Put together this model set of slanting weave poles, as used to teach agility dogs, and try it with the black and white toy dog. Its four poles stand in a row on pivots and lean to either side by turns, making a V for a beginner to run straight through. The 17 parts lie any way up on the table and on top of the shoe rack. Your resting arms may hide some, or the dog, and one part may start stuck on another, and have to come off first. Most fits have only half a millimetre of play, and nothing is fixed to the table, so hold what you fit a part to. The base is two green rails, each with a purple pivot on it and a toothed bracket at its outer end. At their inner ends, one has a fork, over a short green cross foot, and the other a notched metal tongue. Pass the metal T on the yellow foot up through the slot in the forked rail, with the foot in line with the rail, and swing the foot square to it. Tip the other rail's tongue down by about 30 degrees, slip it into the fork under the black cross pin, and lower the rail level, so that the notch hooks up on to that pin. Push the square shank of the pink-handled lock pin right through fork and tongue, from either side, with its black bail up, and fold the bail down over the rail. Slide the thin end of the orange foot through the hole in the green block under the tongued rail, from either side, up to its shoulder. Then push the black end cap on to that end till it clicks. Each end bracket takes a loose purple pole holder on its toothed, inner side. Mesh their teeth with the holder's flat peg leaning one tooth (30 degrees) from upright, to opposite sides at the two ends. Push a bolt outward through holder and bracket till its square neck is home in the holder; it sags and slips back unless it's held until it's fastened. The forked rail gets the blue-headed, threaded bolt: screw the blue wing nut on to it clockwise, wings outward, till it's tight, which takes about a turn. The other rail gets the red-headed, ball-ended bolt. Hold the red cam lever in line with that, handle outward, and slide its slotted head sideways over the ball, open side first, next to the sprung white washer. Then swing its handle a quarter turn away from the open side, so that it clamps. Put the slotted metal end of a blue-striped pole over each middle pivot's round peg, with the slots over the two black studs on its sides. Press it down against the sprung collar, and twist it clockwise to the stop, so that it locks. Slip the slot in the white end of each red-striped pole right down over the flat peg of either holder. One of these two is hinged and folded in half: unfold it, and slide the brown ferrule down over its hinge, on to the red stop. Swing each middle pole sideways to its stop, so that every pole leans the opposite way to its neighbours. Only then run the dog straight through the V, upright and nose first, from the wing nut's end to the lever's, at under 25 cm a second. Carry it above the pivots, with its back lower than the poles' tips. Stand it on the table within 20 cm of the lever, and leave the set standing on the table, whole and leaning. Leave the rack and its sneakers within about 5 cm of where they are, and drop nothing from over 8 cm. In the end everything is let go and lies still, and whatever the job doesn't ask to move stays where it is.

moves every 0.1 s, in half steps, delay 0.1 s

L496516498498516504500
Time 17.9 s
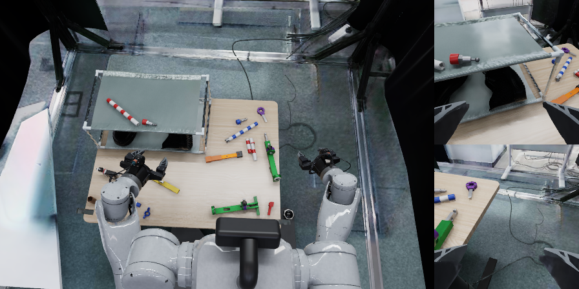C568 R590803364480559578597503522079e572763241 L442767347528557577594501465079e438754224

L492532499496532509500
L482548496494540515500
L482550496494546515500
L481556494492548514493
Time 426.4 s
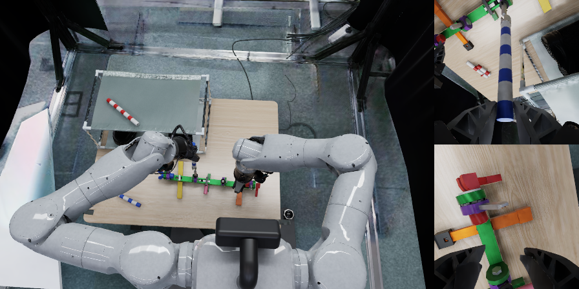C568 R517805331495599490468489406042e581694317 L477759352539583540419509558016e391697274

R487524510518460495500e441472516
R482524516512472497500e433474514
R484524532511482496500
R490514524508492497500
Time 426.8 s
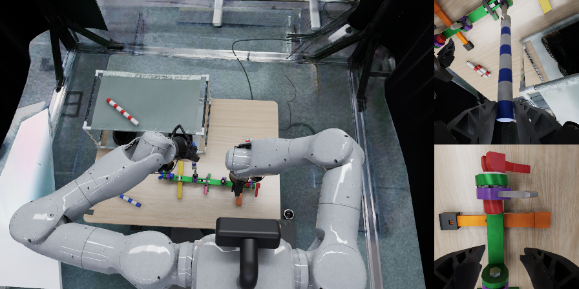C568 R514810333499600499488499401042e572691319 L477759352539583540419509558016e391697274

R494506508
hold
hold
hold
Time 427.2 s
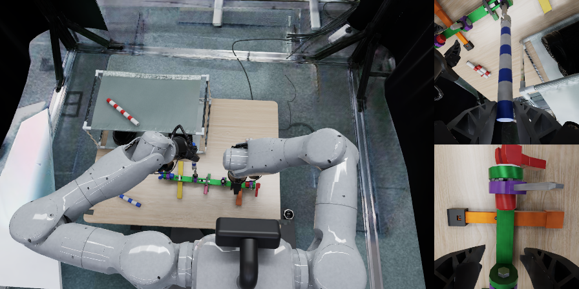C568 R513811334500600501489501401042e570692319 L477759352539583540419510558016e391697274

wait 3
R499520502
R499536502499500502500
R503540499
R503522499e480502502
R500518500e477498503
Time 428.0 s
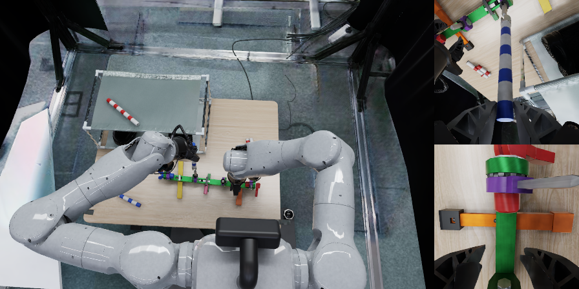C568 R513818334498600499489499401042e568695319 L477759352539583540419510558016e391697274

R502518505
R502518505
R500516500
R501514503
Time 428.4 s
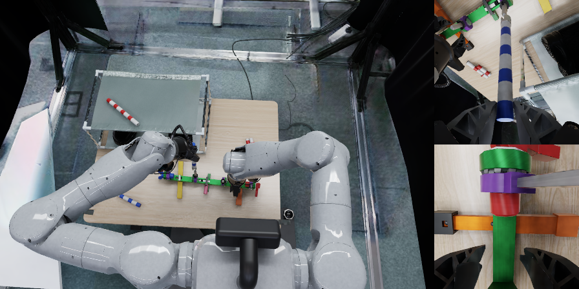C568 R513821334499600500489500401042e565696320 L477759352539583540419510558016e391697274

R502516501
R500516500e485504500
R500514500e482500501
R501506503
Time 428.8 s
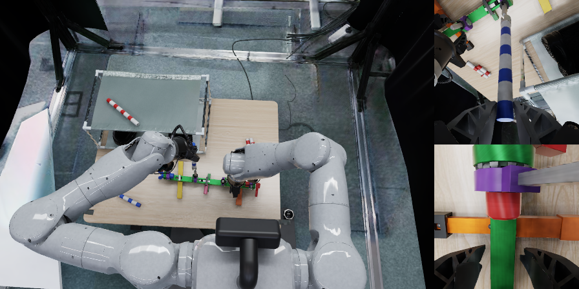C568 R513824334499600500489500401042e564698320 L477759352539583540419510558016e391697274

R502500505
R500498504
R500498504
R500498504
hold
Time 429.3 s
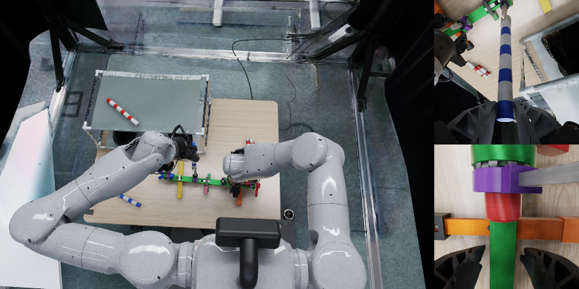C568 R513824334499600500489500401042e563697320 L477759352539583540419510558016e391697274

hold
hold
R500500500500502500467
R500500500500502500467
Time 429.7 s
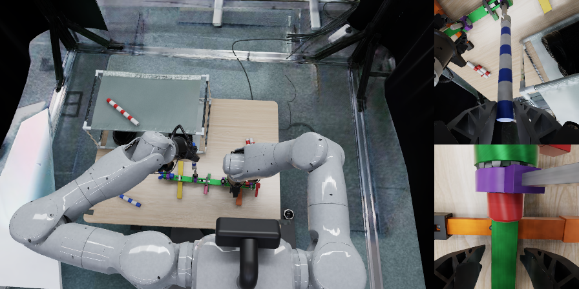C568 R513824334499600500489500401031e563697320 L477759352539583540419510558016e391697274

R500500500500500500479
R500500500500500500488
R502500501500500500488
R502500501500500500488
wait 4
L501504498
L501508498499500497490
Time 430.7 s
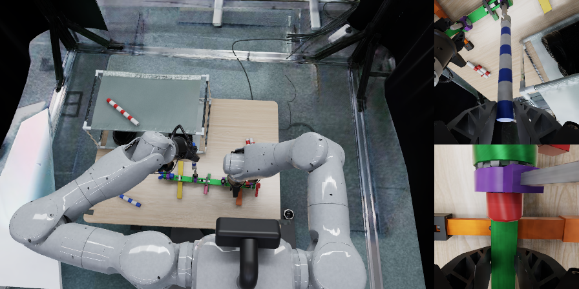C568 R513824334499600500489500401022e563697320 L477759352539583540419510558016e391697274

L500510496
L496512498
L498512499
L501512498
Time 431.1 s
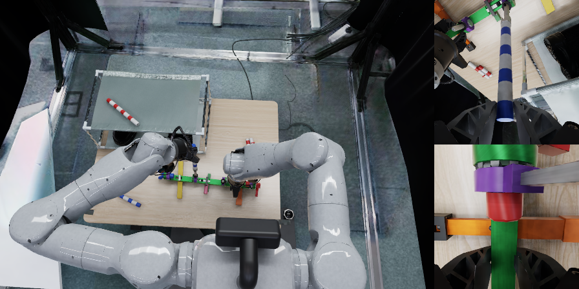C568 R513824334499600500489500401022e563697320 L478761351540582540419511558016e391697274

L500508500
hold
hold
hold
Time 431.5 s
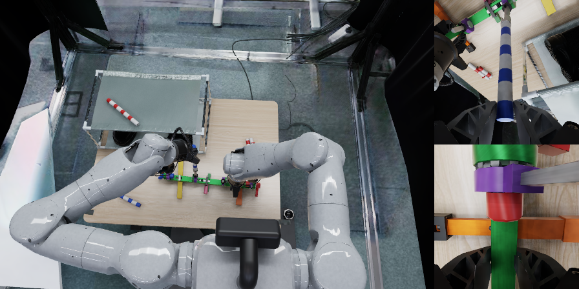C568 R513824334499600500489500401022e563697320 L478762351540583540419511558016e391697274

L499502502499498502490
hold
hold
hold
hold
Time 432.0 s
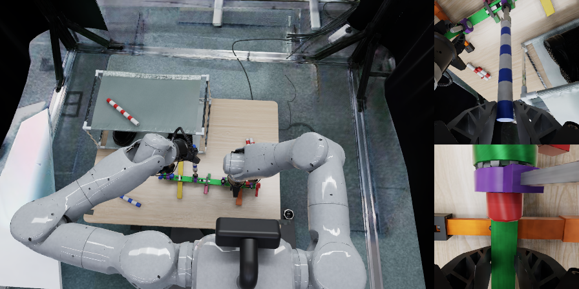C568 R513824334499600500489500401022e563697320 L478762351539583540419511557016e391697274

hold
L497502501
L497506501
L498508499
L499510497
L501510498
L501510498
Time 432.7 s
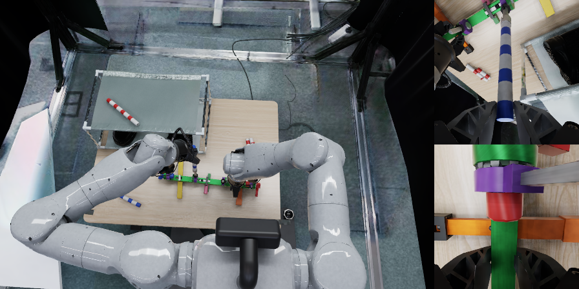C568 R513824334499600500489500401022e563697320 L477764351539583540419511557016e391698274

L501506498
hold
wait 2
L499510497
L498520495
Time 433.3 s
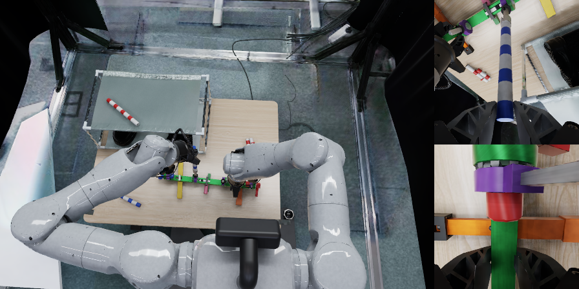C568 R513824334499600500489500401022e563697320 L478765351539583540419511557016e392698274

L498522495
L498520495
L497514497
L499512497
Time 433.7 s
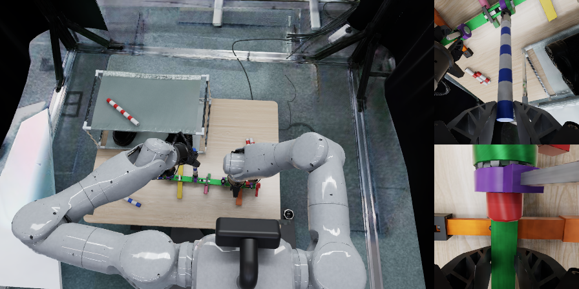C568 R513824334499600500489500401022e563697320 L478768350539583540419511558016e392698274

L499512497
L499514497
L499510497
L498508499
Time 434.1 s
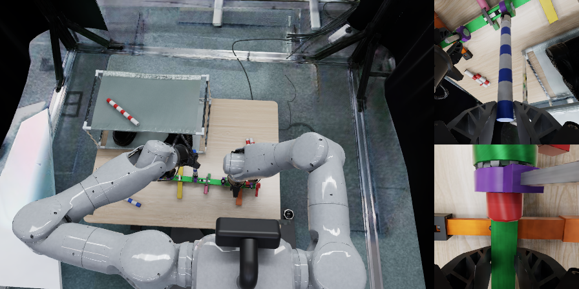C568 R513824334499600500489500401022e563697320 L477770350539583540419511557016e392699274

L498506499
L498504499
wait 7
L499506497
L499510497
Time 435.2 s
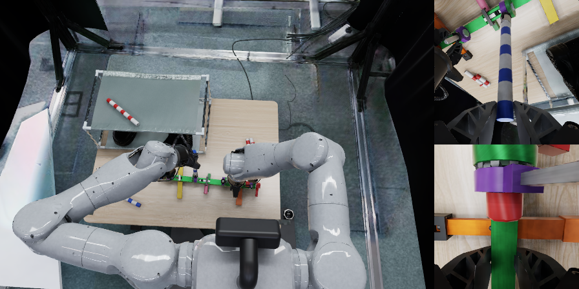C568 R513824334499600500489500401022e563697320 L478771350539583540419511558016e392699274

L498512495499498502490
L497514492
L498514490496508498490
L499514488495518496490
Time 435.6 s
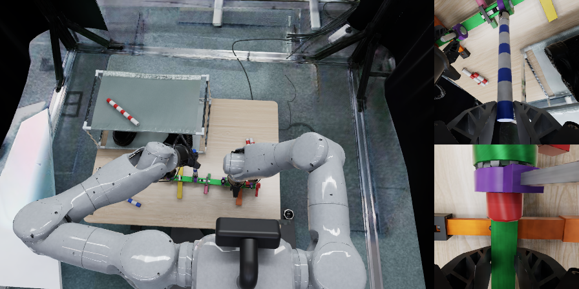C568 R513824334499600500489500401022e563697320 L478772350541582541420510559016e392699274

L497510492495524496490
L500502496498528495490
L499500497499530493490
L498500499499530493490
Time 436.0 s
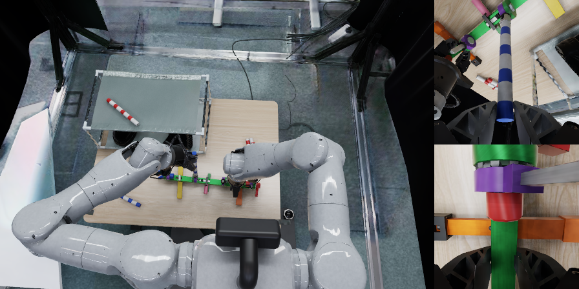C568 R513824334499600500489500401022e563697320 L478773349551580530434514574016e391699274

L498500499498528495490
L500500500498528495490
L499500502497516497490
hold
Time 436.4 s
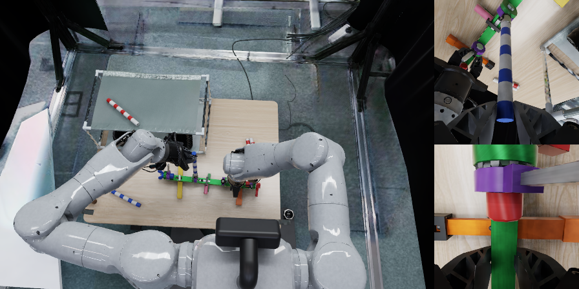C568 R513824334499600500489500401022e563697320 L478773349559579519449517584016e392699276

hold
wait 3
L501498498501514498490
L501498498501526494490
L500500500499532493490
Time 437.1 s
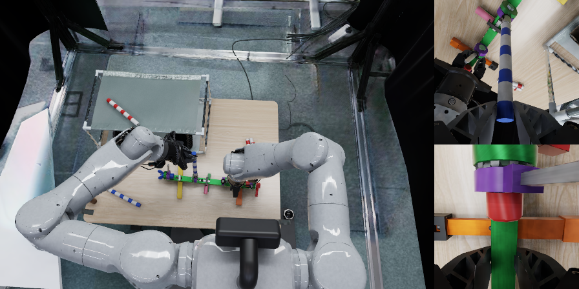C568 R513824334499600500489500401022e563697320 L478773348562578514458518589016e393699278

L500500500499532493490
L500500500499532493490
L500500500501532494490
L500500500501532494490
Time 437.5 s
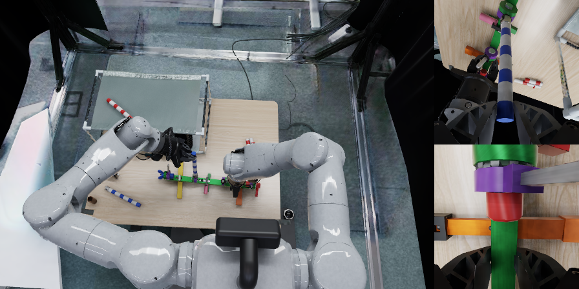C568 R513824334499600500489500401022e563697320 L478773348567574498481520596016e396700284

L500500500499532493490
L500500500499532493490
L500500500499532493490
L500500500501532494490
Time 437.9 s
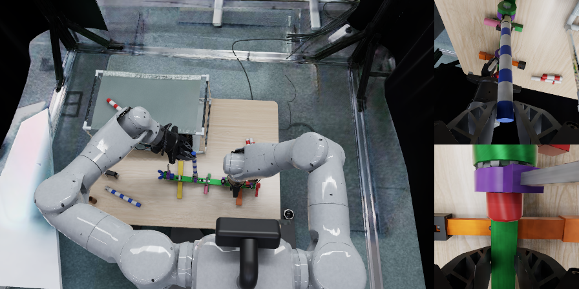C568 R513824334499600500489500401022e563697320 L478772348568571481505521598016e400701292

L500500500501534494490
L500500500499534493490
L500500500499532493490
L500498500500526496490
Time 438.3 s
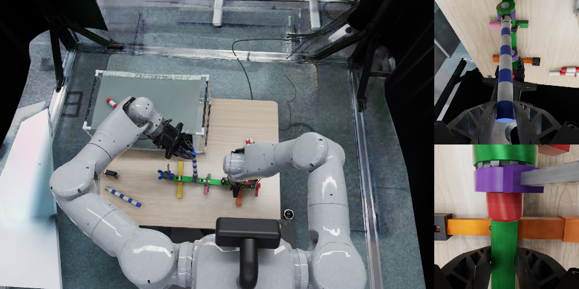C568 R513824334499600500489500401022e563697320 L478772347565567465529521593016e406703300

L500498500500520496490
L500498500501510498490
hold
hold
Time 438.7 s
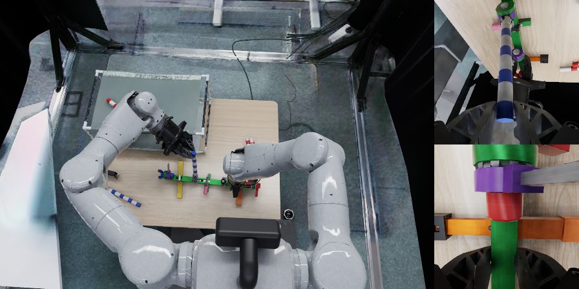C568 R513824334499600500489500401022e563697320 L478772348563566460536521591016e409703303

hold
L500498485512502499490
L498496471520500498490
L495496461523500497490
L495496461522500499490
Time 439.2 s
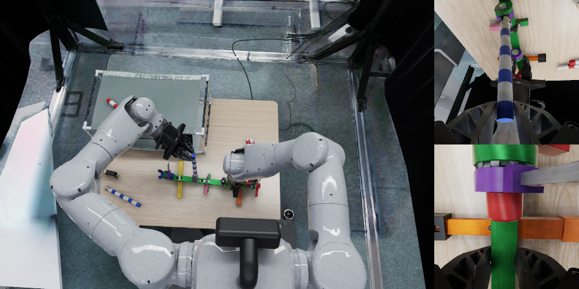C568 R513824334499600500489500401022e563697320 L477772343564570468535510593016e403702296

L495496461522502499490
L495496461524500500490
L495500461523500497490
L496502459523502497490
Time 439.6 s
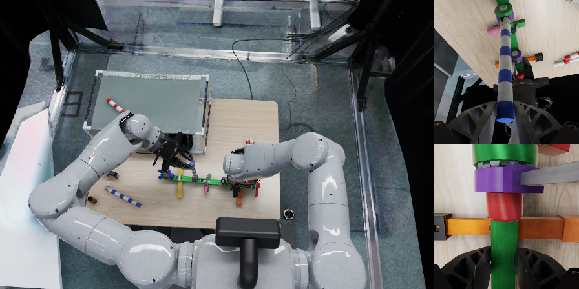C568 R513824334499600500489500401022e563697320 L476772336565574481535494593016e396699284

L498504460523502497490
L497506462521500496490
L497506462521500496490
L496506459521500496490
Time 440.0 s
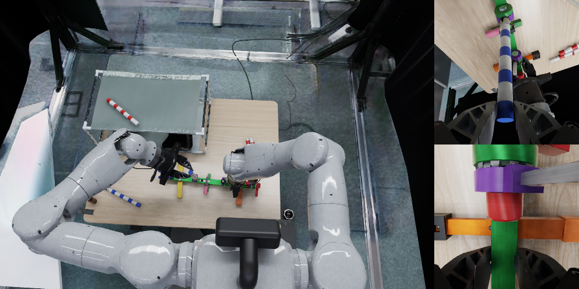C568 R513824334499600500489500401022e563697320 L475773329567574493535477591016e391697271

L495510461521500496490
L496512463521500496490
L500508476512502499490
L499508478510500498490
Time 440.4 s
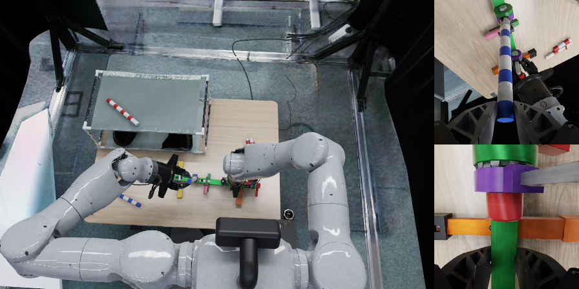C568 R513824334499600500489500401022e563697320 L475774323568573503534464587016e389695260

L499508478514500497490
L497510477513500499490
L500506485507500499490
L499504487505500498490
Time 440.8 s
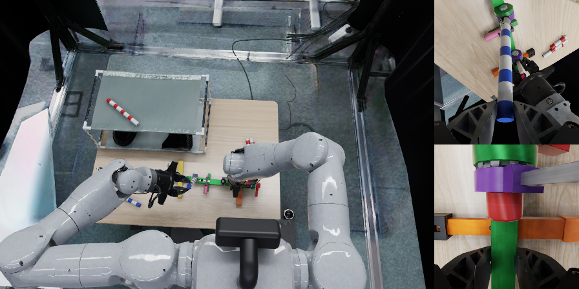C568 R513824335499600500488500401022e563697320 L474776320569572510534456583016e388694255

L499504488505500498490
L499504487504500500490
L499504487506502501490
L499506487507502499490
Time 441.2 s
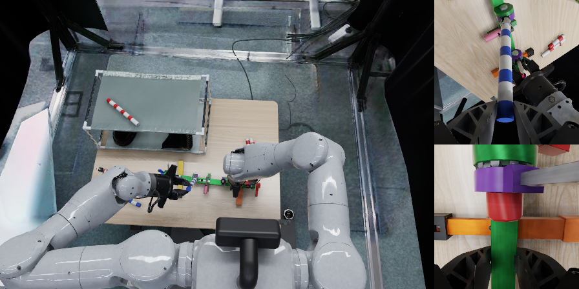C568 R513824335499600500488500401022e563697320 L474777318569571513534452581016e388693252

L499506488505500498490
L500502491
L500500496
hold
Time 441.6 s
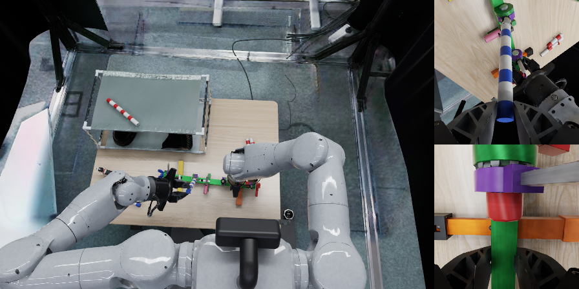C568 R513824334499600500489500401022e563697320 L474777317570570515533450580016e388693250

hold
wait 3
L501500498500500500516
L501500498500500500516
L500500500500500500512
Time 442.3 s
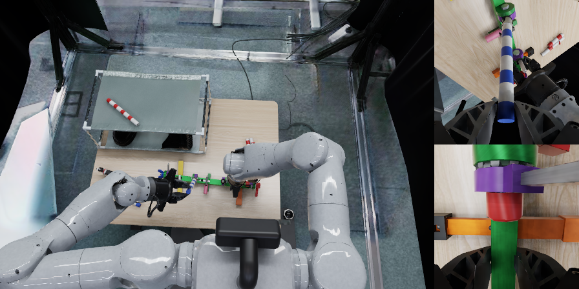C568 R513824334499600500489500401022e563697320 L474778316569570514534450580029e388692250

hold
hold
hold
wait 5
R500500500500500500516
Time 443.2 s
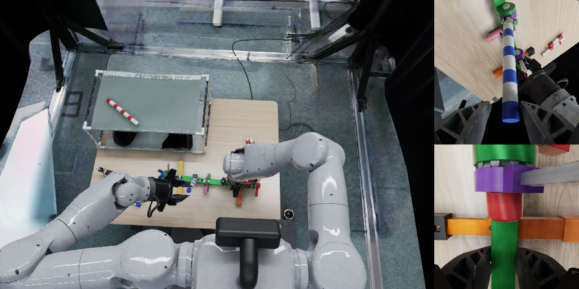C568 R513824334499600500489500401022e563697320 L474778316569570514534450580030e388692250

R500500500500500500516
R500500500500500500512
hold
hold
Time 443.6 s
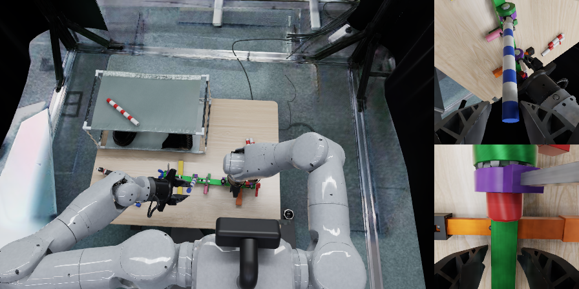C568 R513824334499600500489500401037e563696320 L474778316570570514534450580030e388692250

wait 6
R500474500
R500446500
R497430503
R496430505
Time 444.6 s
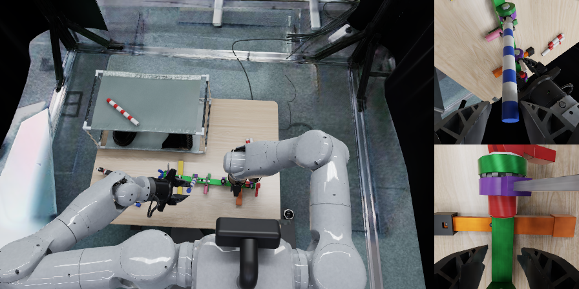C568 R514816334499600500488500401037e565692320 L474778316570570514534450580030e388692250

R503440512500510500500
R511448520500520500500
R518472530502530501500e511474496
R520492535504534502500e505486498
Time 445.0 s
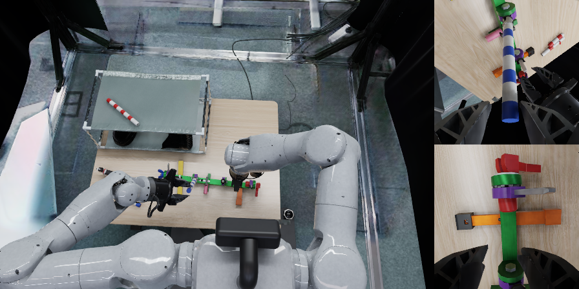C568 R515806337499600499475499403037e569685319 L474778316570570514534450580030e388692250

R524504539505536498500
R523506536503538499500
R523510532500536500500
R523510532500536500500
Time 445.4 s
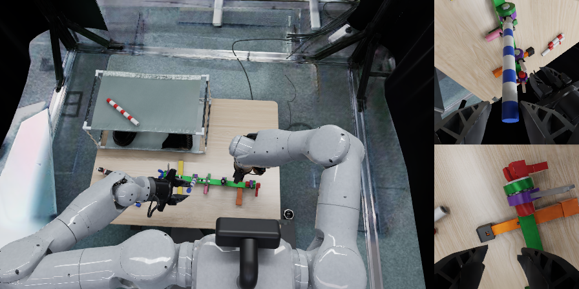C568 R521807345500600502451502413037e571685319 L474778316570570514534450580030e388692250

R521510531502538501500e500506500
R521510533502538501500e497504501
R526508535503536497500
R523508536503538499500
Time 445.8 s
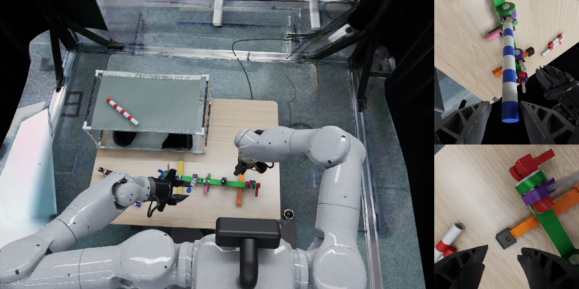C568 R525809351501600503429503429037e572687319 L474778316570570514534450580030e388692250

R523512532500538500500
R522510536502538501500
R522510536503538499500
R522510534503536499500
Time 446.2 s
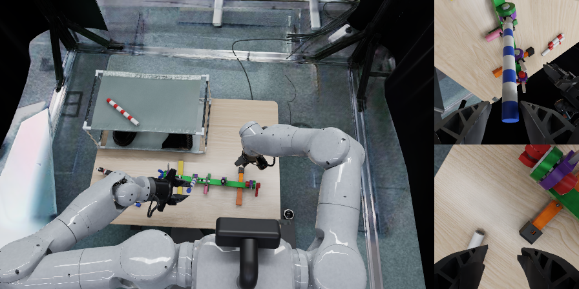C568 R530810358503600503413504451037e572690319 L474778316570570514534450580030e388692250

R519510530502534501500
R516508524502528501500
R513506521502524501500
R505504513500514500500
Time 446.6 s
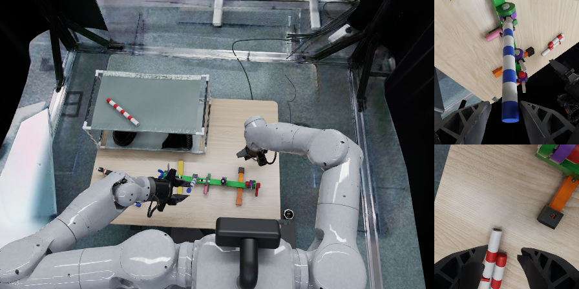C568 R534812363504600504405505471037e573693319 L474778316570570514534450580030e388692250

R504504511500510500500
R505504509500512500500
R506506511502514501500
R506504511502514501500
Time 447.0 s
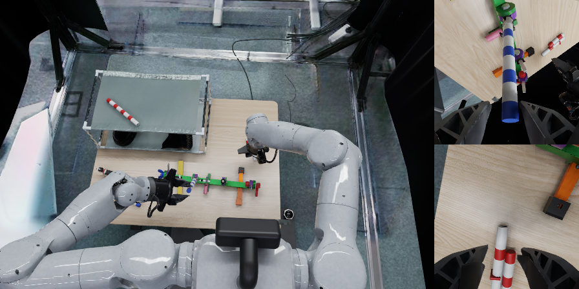C568 R536812366504600504402505479037e572694319 L474778316570570514534450580030e388692250

R506504511500514500500
R504504511500512500500
R500504504
R496502498
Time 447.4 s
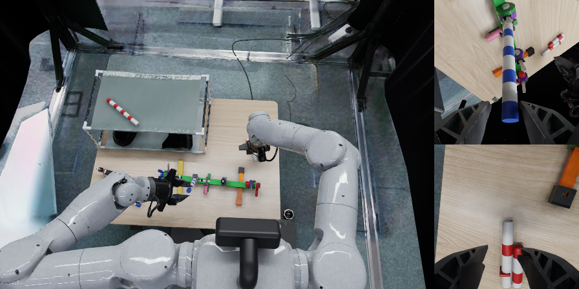C568 R537813367505600504401505486037e572696319 L474778316570570514534450580030e388692250

hold
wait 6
R498524499
R498540499499500497500
R499544497
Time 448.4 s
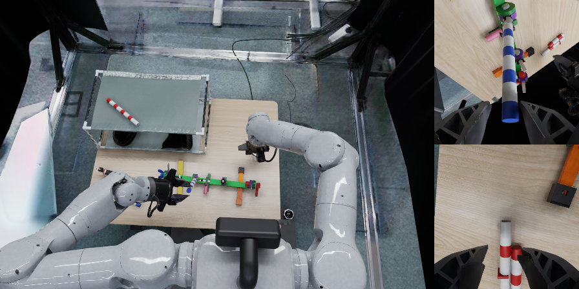C568 R536816367505600504401505486037e571698319 L474778316570570514534450580030e388692250

R502536501
R504530500
R504524500501502498500
R503520499
